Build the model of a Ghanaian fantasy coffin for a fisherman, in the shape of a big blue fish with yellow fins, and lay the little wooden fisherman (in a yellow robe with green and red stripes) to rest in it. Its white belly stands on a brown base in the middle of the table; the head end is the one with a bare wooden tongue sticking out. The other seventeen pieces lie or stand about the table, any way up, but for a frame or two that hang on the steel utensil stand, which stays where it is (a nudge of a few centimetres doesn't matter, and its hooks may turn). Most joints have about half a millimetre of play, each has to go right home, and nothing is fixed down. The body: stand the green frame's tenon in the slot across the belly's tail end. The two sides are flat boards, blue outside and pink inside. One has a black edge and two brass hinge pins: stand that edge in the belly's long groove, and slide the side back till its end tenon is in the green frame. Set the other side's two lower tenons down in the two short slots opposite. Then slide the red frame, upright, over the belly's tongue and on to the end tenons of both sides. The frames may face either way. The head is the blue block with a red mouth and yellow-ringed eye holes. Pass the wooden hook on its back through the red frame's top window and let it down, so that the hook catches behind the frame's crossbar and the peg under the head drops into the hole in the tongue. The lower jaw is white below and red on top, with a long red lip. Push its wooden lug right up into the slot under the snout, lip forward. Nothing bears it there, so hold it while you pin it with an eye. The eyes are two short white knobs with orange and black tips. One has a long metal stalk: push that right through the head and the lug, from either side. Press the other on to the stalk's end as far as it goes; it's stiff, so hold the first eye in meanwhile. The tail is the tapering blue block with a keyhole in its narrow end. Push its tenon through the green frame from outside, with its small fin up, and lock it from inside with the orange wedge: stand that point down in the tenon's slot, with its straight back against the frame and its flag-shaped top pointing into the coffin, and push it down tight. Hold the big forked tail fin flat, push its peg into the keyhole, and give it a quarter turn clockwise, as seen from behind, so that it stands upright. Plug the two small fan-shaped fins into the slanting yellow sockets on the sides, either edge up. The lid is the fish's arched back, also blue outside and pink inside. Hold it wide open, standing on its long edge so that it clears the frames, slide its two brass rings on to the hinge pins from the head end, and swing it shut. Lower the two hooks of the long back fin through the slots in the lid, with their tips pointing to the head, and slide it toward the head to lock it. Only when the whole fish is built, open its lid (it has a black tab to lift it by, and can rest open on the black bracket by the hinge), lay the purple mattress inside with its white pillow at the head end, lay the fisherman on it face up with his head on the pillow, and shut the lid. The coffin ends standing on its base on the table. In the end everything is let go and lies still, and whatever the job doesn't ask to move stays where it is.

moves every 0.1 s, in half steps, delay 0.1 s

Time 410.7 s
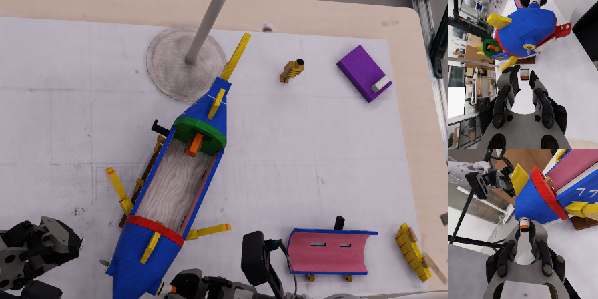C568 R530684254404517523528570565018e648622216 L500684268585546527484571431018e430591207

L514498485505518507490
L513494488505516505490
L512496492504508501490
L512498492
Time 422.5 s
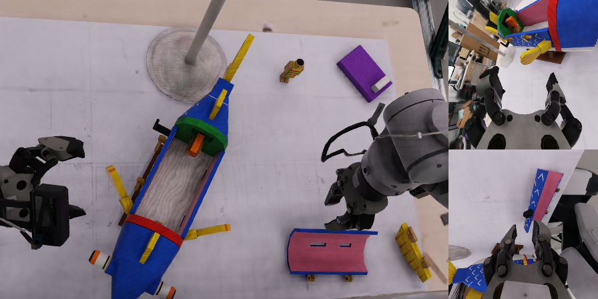C568 R600695284499597476518477404033e657611248 L502686292585537539511559420089e439603216

R514510509486514491500e497474551 L495500505
R518508512490510492500 L495500505
R518508512490512492500 L495500505
R511510505485514493500 L495500505
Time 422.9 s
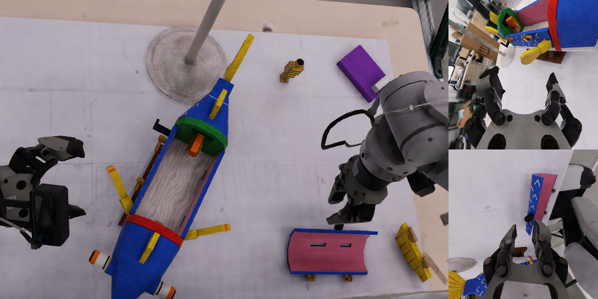C568 R603696285501594467508467406033e655608255 L502686292585537539511559420089e439603216

R511510505487512493500e491480539 L495502503
R507506504495508497500e499478531
R511502506
R508502502
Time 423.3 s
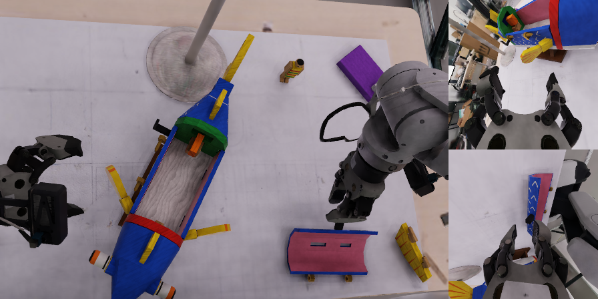C568 R603697285501592460502460408033e653606260 L501687293584537539511560420089e439603216

R505504497
R504504499
R504504499
R504504499
R504502499
R504502499
R504502499
R502502498
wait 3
R504492501504488499540
R505482503508476500540
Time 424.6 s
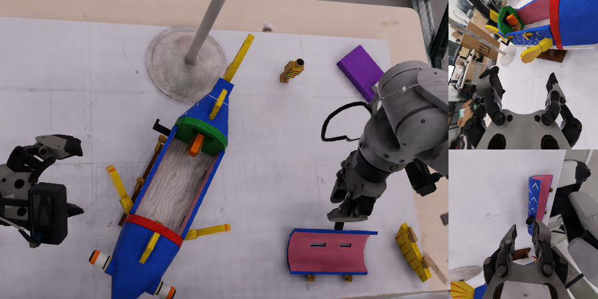C568 R604697286502592461502461408039e654605260 L501687293584537540511560421089e439603216

R503472507512468501540
R504468509514466501525e520460523
R502466511514464501513e521454527
R511462517515462499500
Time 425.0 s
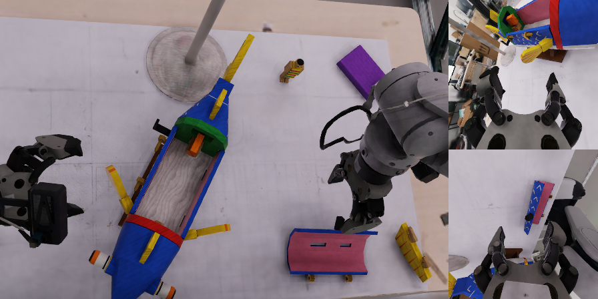C568 R604692287509595470523469408087e656601261 L501687293584537540511560421089e439603216

R505462515515462499500
R504464511515464499500
R502464511514464501500e519458515
R506464511514464501500e518434529
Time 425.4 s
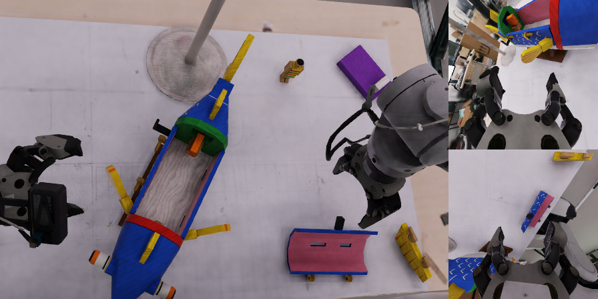C568 R605685290515597484547478414089e659595264 L501687293584537540511560421089e439603216

R509462516515462499500
R508460518516462500500
R507462516516464500500
R509464514515464499500
